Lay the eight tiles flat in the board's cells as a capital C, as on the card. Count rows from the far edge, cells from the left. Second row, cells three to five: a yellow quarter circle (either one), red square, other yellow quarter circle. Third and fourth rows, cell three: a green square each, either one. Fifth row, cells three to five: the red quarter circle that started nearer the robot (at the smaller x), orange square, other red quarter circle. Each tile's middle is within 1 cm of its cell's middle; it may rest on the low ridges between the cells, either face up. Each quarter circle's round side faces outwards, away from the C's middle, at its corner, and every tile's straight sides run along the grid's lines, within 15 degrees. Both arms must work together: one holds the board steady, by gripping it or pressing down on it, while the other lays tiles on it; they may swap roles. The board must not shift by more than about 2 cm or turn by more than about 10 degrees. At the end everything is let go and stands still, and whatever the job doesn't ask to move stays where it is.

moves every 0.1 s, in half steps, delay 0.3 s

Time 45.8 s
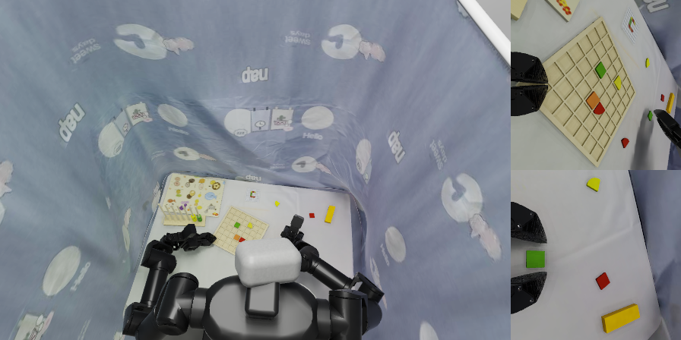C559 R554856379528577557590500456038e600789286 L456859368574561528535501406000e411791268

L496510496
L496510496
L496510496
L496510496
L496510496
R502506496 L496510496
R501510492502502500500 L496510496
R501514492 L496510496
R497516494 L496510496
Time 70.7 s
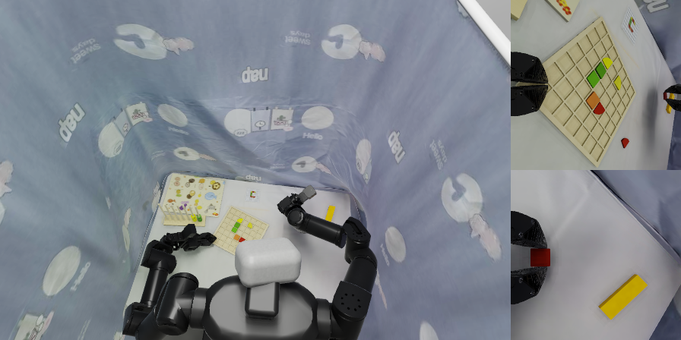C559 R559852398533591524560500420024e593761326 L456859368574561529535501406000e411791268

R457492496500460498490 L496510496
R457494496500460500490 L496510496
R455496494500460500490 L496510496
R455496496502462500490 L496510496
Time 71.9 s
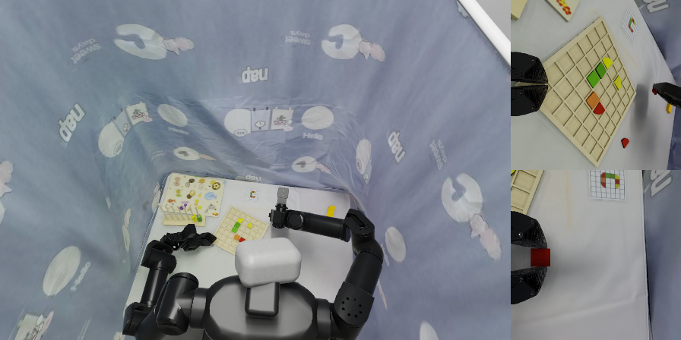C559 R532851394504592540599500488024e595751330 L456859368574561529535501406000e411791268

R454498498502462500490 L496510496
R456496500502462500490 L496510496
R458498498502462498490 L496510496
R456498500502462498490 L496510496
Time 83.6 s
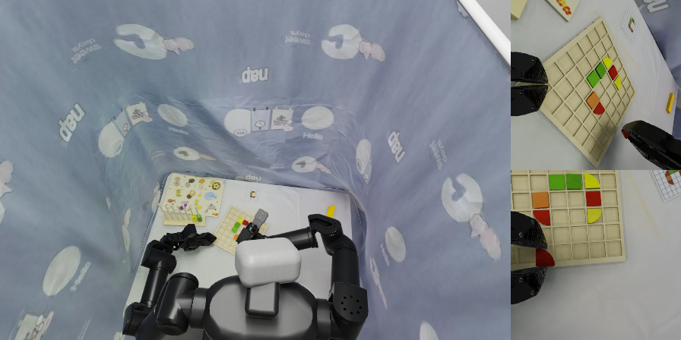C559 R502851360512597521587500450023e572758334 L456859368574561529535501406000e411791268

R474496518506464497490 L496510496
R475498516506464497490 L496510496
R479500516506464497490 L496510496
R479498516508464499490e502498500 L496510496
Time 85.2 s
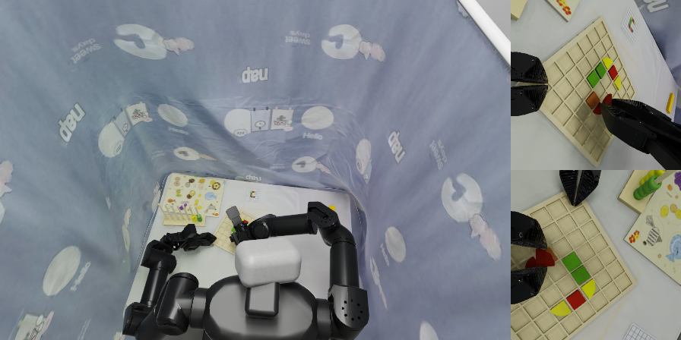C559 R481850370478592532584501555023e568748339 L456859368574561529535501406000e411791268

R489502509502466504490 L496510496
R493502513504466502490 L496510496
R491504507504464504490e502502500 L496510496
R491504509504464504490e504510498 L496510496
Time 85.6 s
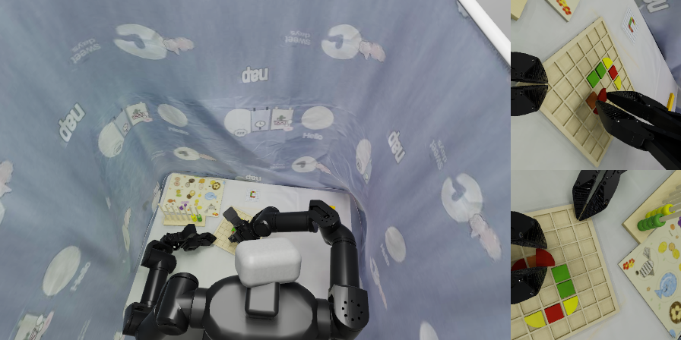C559 R478851371468591527566501575023e568747339 L457859368574561529535501406000e411791268

R495504507502482502490 L496510496
R498506504502494500490 L496510496
R498512498 L496510496
R500516498500496500490 L496510496
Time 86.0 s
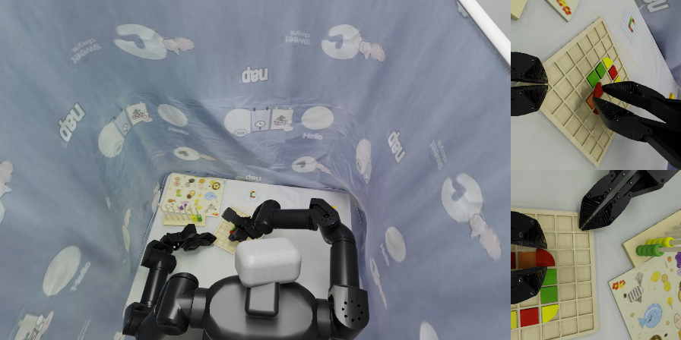C559 R476852372461589522548500588023e568746339 L457859368574561529535501406000e411791268

R500516500e503526492 L496510496
R500510500e505524492 L496510496
R498504498 L496510496
L496510496
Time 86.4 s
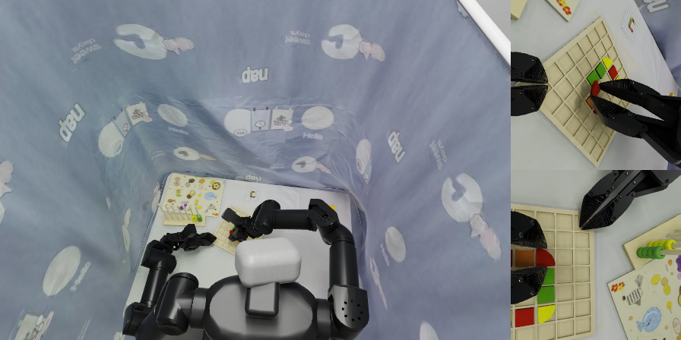C559 R476854373461589521545499589023e567747339 L457859368574561529535501406000e411791268

L496510496
L496510496
L496510496
L496510496
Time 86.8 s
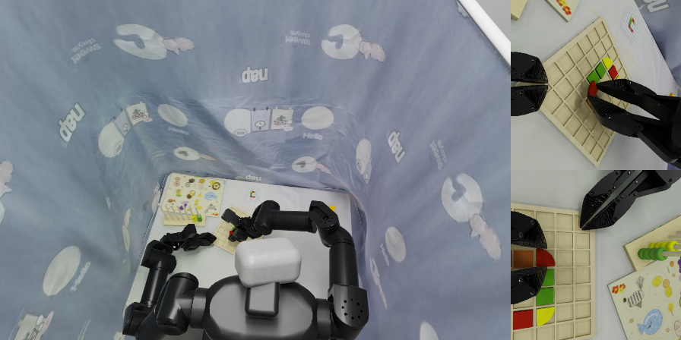C559 R476855372460589521546500589023e568750338 L457859368574561529535501406000e411791268

L496510496
L496510496
R500506500 L496510496
R500514502 L496510496
R500514500500500500505 L496510496
R498512496 L496510496
R496508496500500500509e503520492 L496510496
R496504498e505522492 L496510496
R496500496498500502514 L496510496
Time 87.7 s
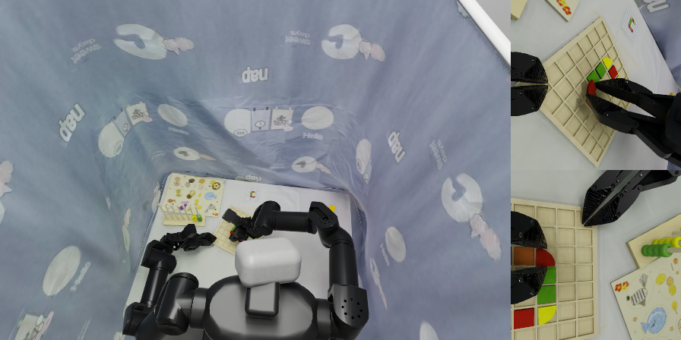C559 R476857373460589521546500589023e568751337 L457859368574561529535501406000e411791268

L496510496
L496510496
R498500500500500500494 L496510496
R498500500500500500491 L496510496
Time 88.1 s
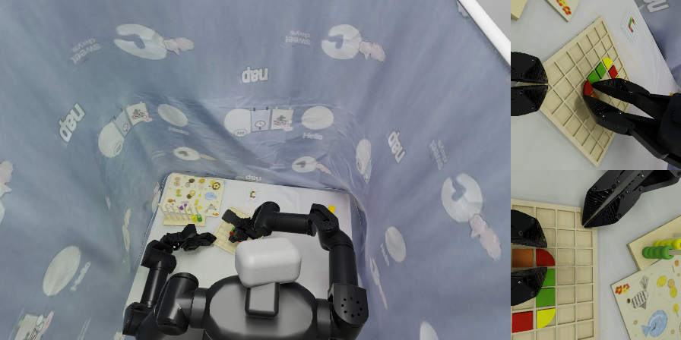C559 R476857372460589521546500589029e568754337 L457859368574561529535501406000e411791268

R498500500500500500492 L496510496
L496510496
L496510496
L496510496
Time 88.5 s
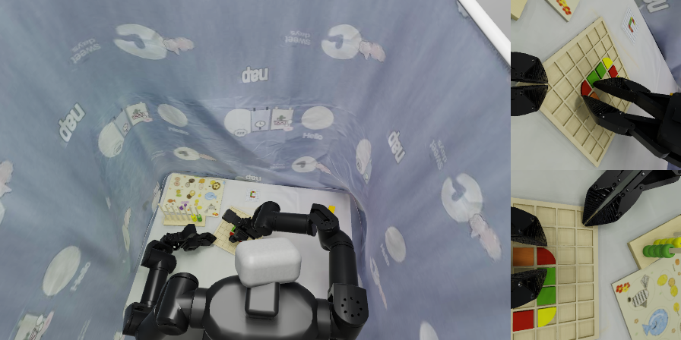C559 R476857373460589521546500589028e568754337 L457859368574561529535501406000e411791268

L496510496
R500500498500500500506 L496510496
R500498498500500500506 L496510496
R504480500500502500505 L496510496
R508460499 L496510496
R530454499500506502500 L494492497
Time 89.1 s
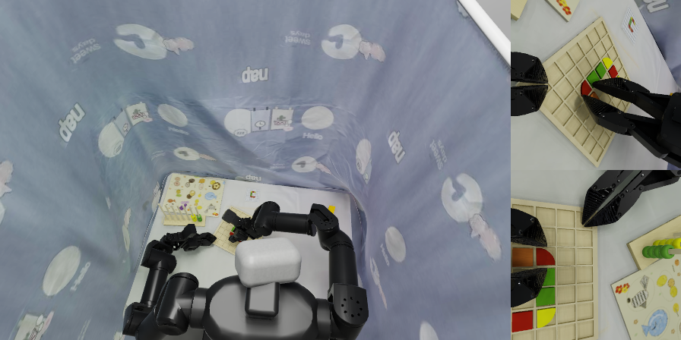C559 R476857373460589521546500589031e569753337 L457859368574561529535501406000e411791268

R554458497502512502500e571502490 L492474495
R556470495500512500500e565508484 L493468495
R547476492498512502519 L475460492500500500540
R553478491500512502519 L455454486500500500540
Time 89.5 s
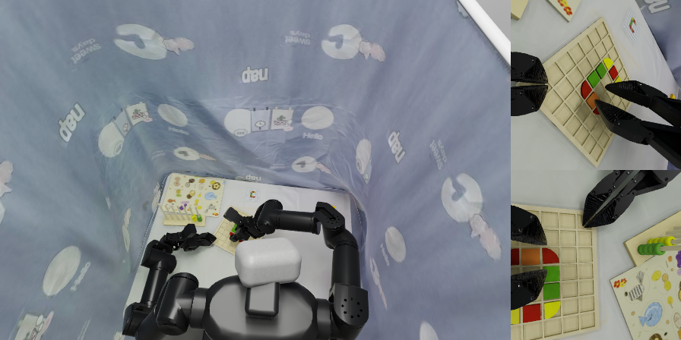C559 R482850372462589523550499586032e575751336 L456857368574561528536500407000e410790267

R564484492500512500515 L445454489500498502540
R561484491500514500519 L447454487500498502540
R557484491500514500515 L453454486500500500537
R553486491500512502511 L455460488500500502526
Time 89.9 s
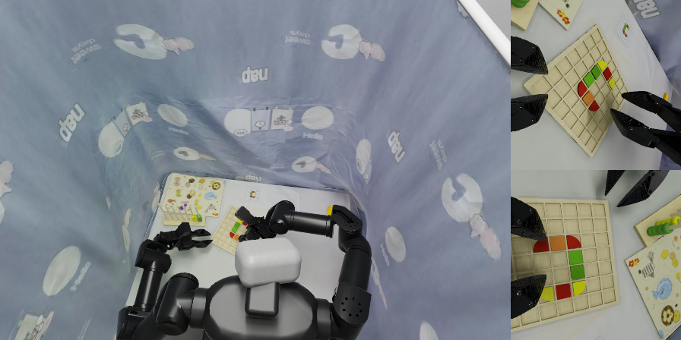C559 R493846371463589526558500582049e588752333 L449848366574561529536500407037e407787263

R534490495500506502500e536508479 L469474493500500502513
R530490495500506500500e528508481 L486488495
R524486496500506500500 L496498496
R526488496500506500500
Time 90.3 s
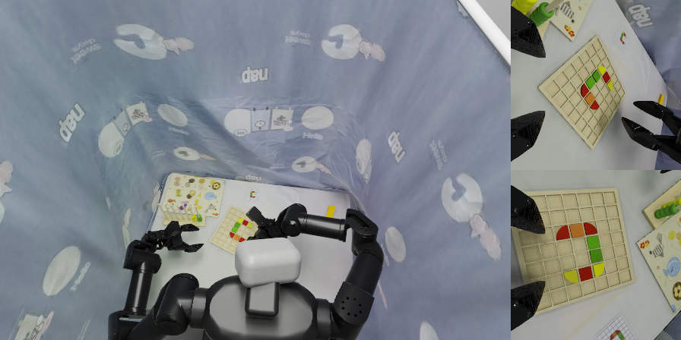C559 R504844370465589529564500577063e597751329 L442841364573562529536501407073e404784261

R522490496
R518490498500504500500
R514490499
R510490499
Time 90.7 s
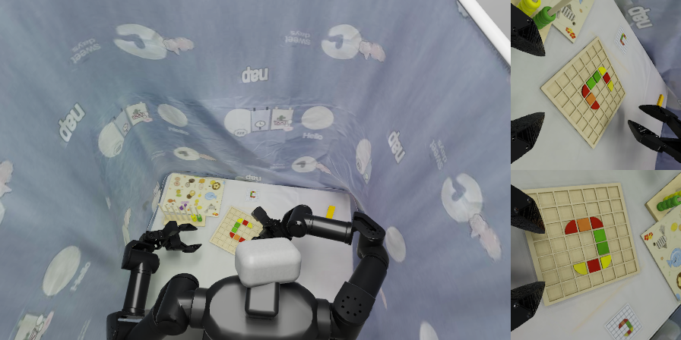C559 R508842369467589530567500575064e601752327 L441840364573562529536501407074e403784260

R512492499502502500500
R512494499500504500500
R512494499
R508494499
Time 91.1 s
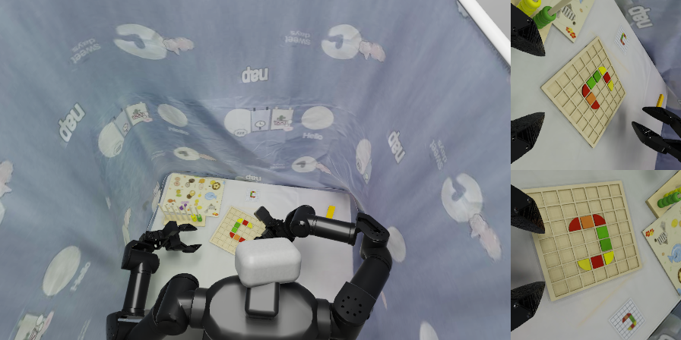C559 R510841369467589531568500573064e603751325 L441840364573562529536500407074e403784260

R504496500
hold
hold
hold
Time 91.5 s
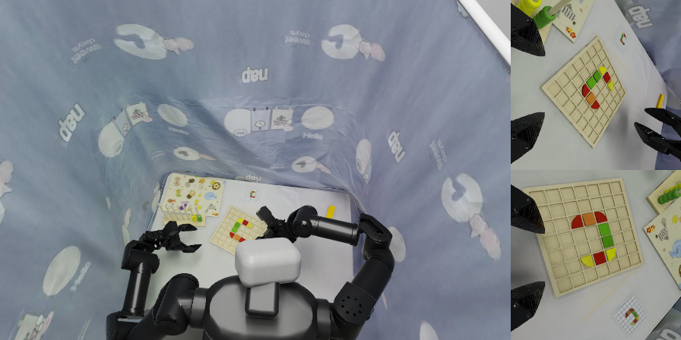C559 R512840368468589531569500572064e605750325 L441840363573562529536500407074e403784260

hold
hold
hold
hold
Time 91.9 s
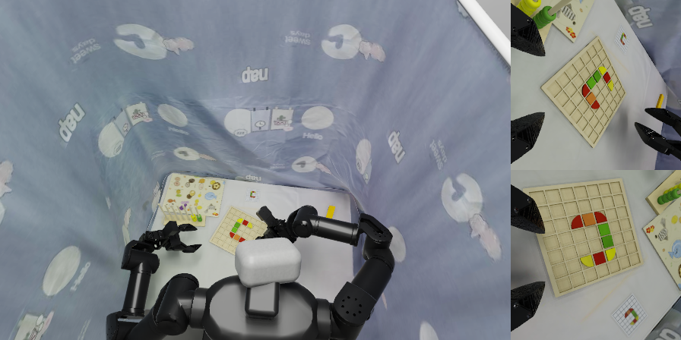C559 R512840368468589531569500572064e605750325 L441840363573562529536500407074e403784260

hold
hold
hold
hold
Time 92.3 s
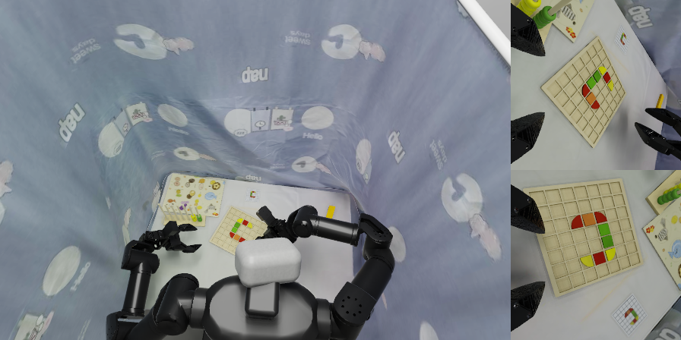C559 R512840368468589531569500572064e605750324 L441840363573562529536500407074e403784260

hold
hold
hold
hold
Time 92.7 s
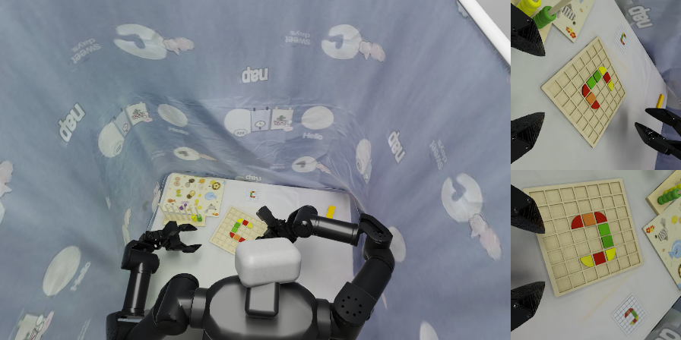C559 R512840368468589531569500572064e605750324 L441840363573562529536500407074e403784260

done
